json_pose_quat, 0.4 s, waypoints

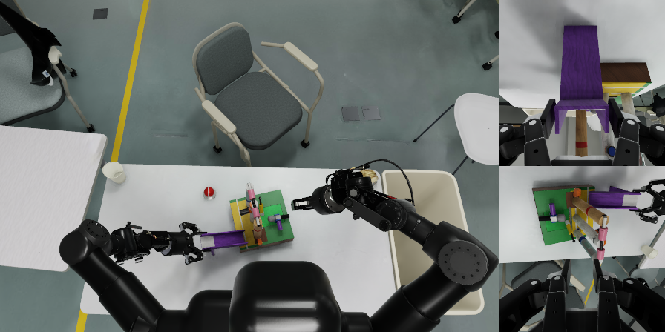R 342 -96 395, 14 42 -89, -25 89 38, 30. L 273 200 133, 21 -67 -71, 96 29 2, 62. Camera 28 29 1372, 41 3 -91, 6 -100 0
{"right": {"position": [0.342, -0.096, 0.395], "rotation": [0.096, -0.111, 0.967, 0.208], "gripper": 0.030}, "left": {"position": [0.273, 0.200, 0.133], "rotation": [0.308, 0.555, 0.741, -0.220], "gripper": 0.062}}

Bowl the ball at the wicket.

{"right": {"rotation": [0.101, -0.113, 0.966, 0.210]}, "left": {"position": [0.270, 0.207, 0.141], "rotation": [0.306, 0.553, 0.742, -0.223], "gripper": 0.068}}
